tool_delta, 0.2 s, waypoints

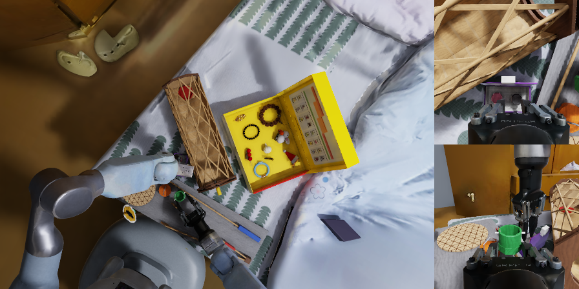R -140 1361 -133, -56 34 76, 80 0 59, 40. L -160 1411 -18, 4 100 -1, -21 0 -98, 28. Camera 1460, 0 100 5, 100 0 0

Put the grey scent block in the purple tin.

R500500500500500500460 L498487492500500499502
